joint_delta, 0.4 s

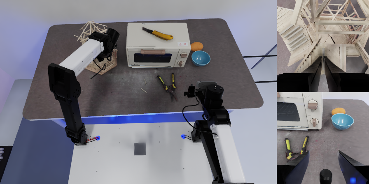R joints 0 17 19 -27 -1 0, 230 -304 148, 88 0 -48, 0 -100 0, 55. L joints -25 110 98 -60 -30 -56, 425 202 163, 45 35 -82, 60 -80 -1, 6. Camera -176 5 847, 47 -1 -88, -3 -100 -1

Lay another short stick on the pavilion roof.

R500500500500500500501 L375524566405495414512
